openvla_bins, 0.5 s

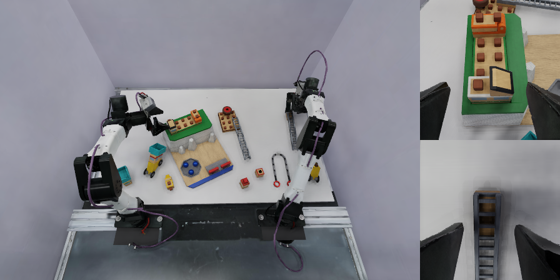R 453 -160 1148, 1 -4 100, 100 4 -1, 56. L -203 -95 928, 87 -23 44, 44 78 -44, 88. Camera 950, 1 -51 -86

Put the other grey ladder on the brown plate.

128 131 134 128 128 128 156 128 128 128 128 128 128 246
